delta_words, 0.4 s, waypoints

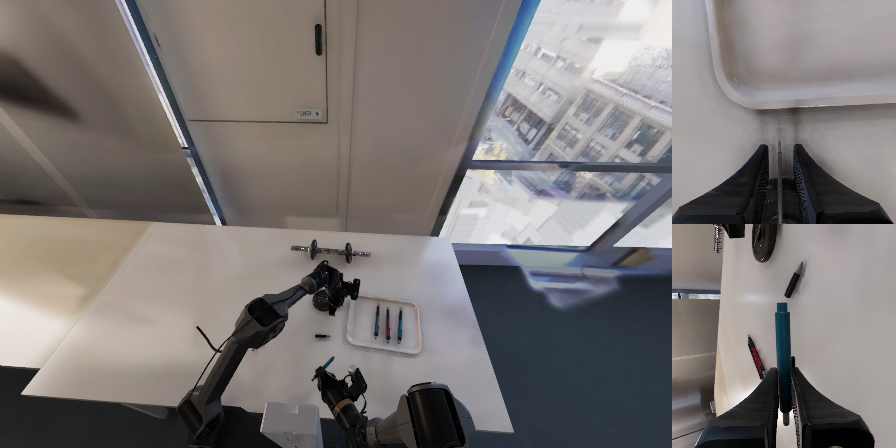R -36 871 235, -47 48 74, 35 87 -34, 9. L 27 930 503, 21 97 9, -21 14 -97, 19. Camera 952, 1 71 71, 100 -1 0

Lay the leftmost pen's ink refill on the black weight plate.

R right 0 tipaway 0 close 9 L right 1 up 17 near 2 ccw 1 tipright 1 open 1
